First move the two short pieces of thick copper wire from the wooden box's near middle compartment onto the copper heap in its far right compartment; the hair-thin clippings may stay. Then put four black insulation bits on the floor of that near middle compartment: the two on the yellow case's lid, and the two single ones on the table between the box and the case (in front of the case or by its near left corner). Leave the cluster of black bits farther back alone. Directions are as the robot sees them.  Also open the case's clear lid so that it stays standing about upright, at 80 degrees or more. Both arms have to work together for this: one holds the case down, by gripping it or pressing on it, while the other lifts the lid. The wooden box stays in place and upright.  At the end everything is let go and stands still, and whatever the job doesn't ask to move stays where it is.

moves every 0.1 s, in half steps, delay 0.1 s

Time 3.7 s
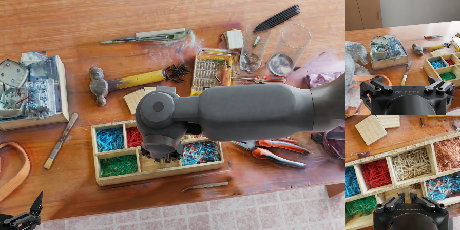C569 R496746311498600501600502490013e585654310 L419707291512554584599498488102e439661143

R500508500
R500508500
R500508500
R502508500
R502508498
R500508500
R500508500
R502508498
R502508498
R500508500
R500508500
R502508498
R502508498
R500508500500500500487
R500508500500500500487
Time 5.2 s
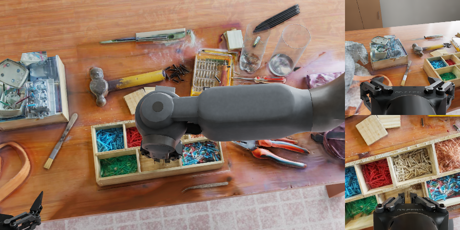C569 R496746312498600501600502490004e585654310 L419707291512554584599498488102e439661143

R502506498500500500493
R502506498
R502506498
R502506498
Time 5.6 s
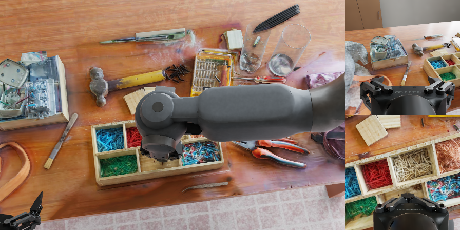C569 R496746312498600501600502490001e585653310 L419707291512554584599498488102e439661143

R502494498
R502482498
R500454498
R498434502
R498432504
R500440502
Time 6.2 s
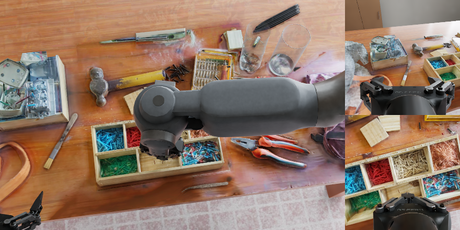C569 R496736311499600501600501490001e586650311 L419707291512554584599498488102e439661143

R498466502
R498488502
hold
hold
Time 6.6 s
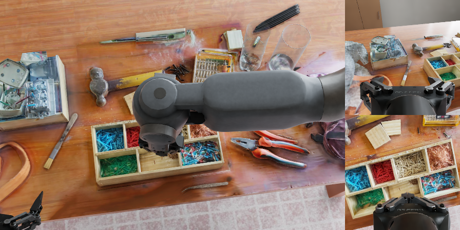C569 R496732311498600501600502491001e587647312 L419707291512554584599498488102e439661143

R513498511
R526498524
R542496544
R551496557
R560498567
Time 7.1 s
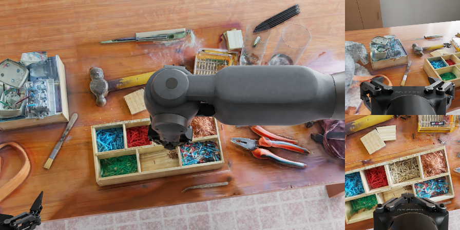C569 R504731318498600501600502491001e593646311 L419707291512554584599498488102e439661143

R562498570
R557500563
R550504554
R531514535
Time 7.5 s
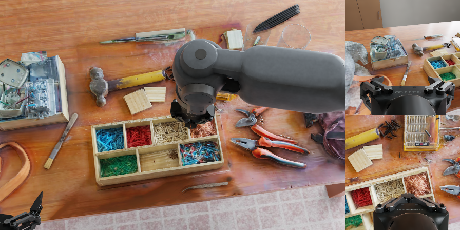C569 R515732331498600501600502491001e601644309 L419707291512554584599498488102e439661143

R516520519
R507518507
R506514501
R504506502500502500514
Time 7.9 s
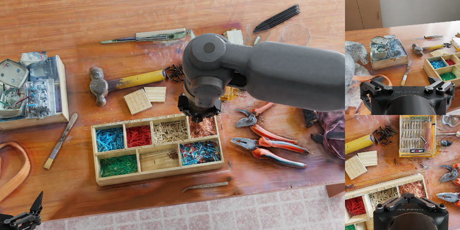C569 R517734333498600501600502491002e603644308 L419707291512554584599498488102e439661143

R502504500500502500511
R502502502500500500509
hold
hold
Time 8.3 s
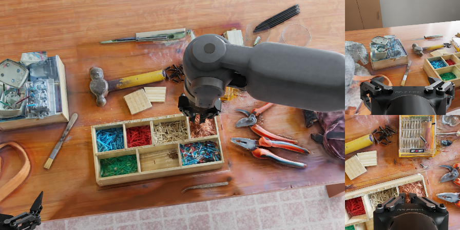C569 R517735333498600501600502490012e602644308 L419707291512554584599498488102e439661143

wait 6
R487498487500498500500
R470492473500494500500
R444488453500482500500
R429488442500472500500
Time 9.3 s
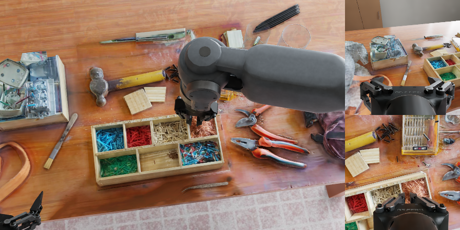C569 R512734329498600501600502495012e598645309 L419707291512554584599498488102e439661143

R419492433500464500500
R416496431500462500500
R425510437500468500500
R438522449500476500500
